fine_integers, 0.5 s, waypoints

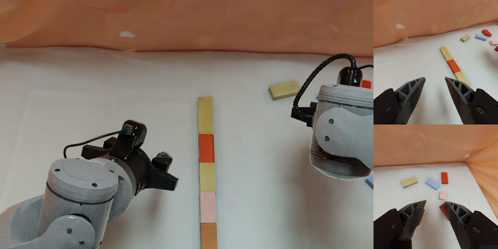R 474 -241 107, 52 -26 -81, -25 -96 15, 42. L 404 77 99, 63 -22 -74, -33 -94 0, 43. Camera 94 0 793, 46 2 -89, 5 -100 0
47389,-24111,10746,27839,-2888,8461,4240,40364,7734,9922,27828,-4733,10715,4259

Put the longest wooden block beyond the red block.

47385,-24130,10733,27837,-2886,8458,4386,40441,7801,10038,27843,-4742,10766,4360
